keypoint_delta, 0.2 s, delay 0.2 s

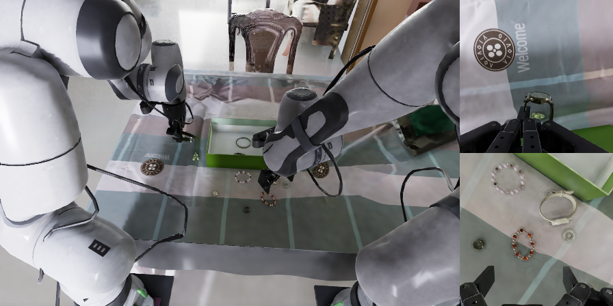R 167 715 555, -1 100 3, 87 -1 50, 88. L -168 699 748, 1 100 -2, 22 1 97, 3. Camera 800, 1 72 70, 100 -2 0

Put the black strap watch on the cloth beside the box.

R479522509499498490505500498 L470546534498499500500499509
